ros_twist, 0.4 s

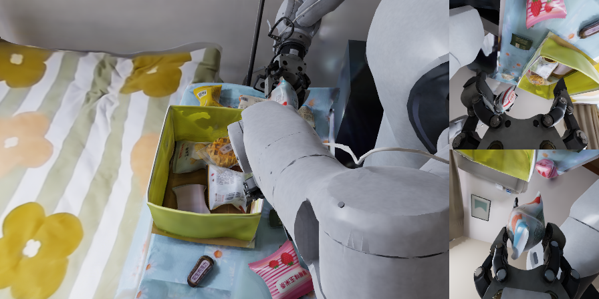R 255 -113 233, 7 96 -26, -93 -3 -37, 74. L 247 130 225, -14 -29 -95, 89 39 -26, 120. Camera 280 610 923, 10 -63 -77, -99 -15 0

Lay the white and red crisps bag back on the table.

right_twist: {linear: {x: -0.020, y: -0.016, z: -0.037}, angular: {x: -0.08, y: 0.42, z: -0.22}}
right_gripper: {position: 0.072}
left_twist: {linear: {x: -0.035, y: 0.096, z: -0.101}, angular: {x: 0.31, y: -0.12, z: 0.21}}
left_gripper: {position: 0.121}
